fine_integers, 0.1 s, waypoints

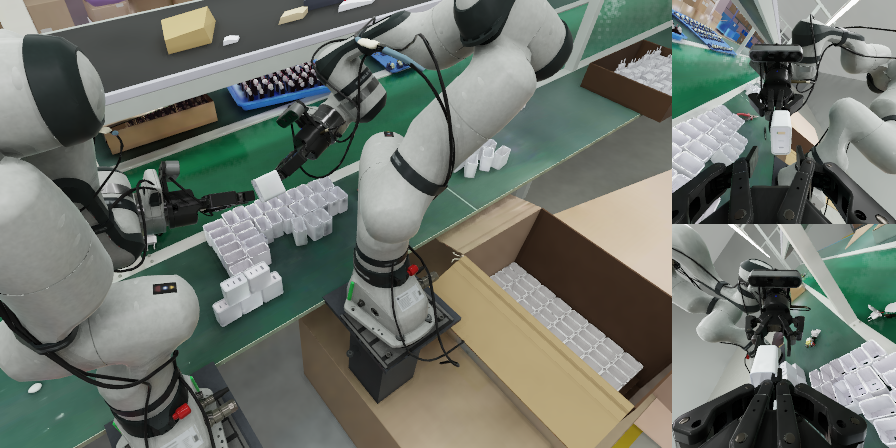R 262 -148 239, -24 92 -30, 74 -2 -67, 3. L 250 -77 241, -17 -97 -17, -74 1 68, 56. Camera -465 197 901, 57 -41 -71, -58 -81 0
26216,-14766,23880,-16364,-9468,-3716,290,24994,-7672,24108,15538,-8358,4673,5606

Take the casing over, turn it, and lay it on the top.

26170,-14772,23968,-16265,-9492,-3742,1,25088,-7949,24575,15386,-8314,4786,5623
